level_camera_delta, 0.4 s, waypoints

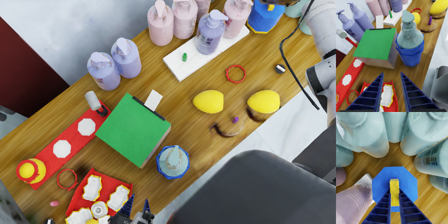R 324 997 560, 3 93 37, 100 0 -6, 16. L -74 934 -39, 16 57 80, 90 26 -36, 36. Camera 1135, 0 98 20, 100 0 0

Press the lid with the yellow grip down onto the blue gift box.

R506468495501500500486 L500500500500500500501
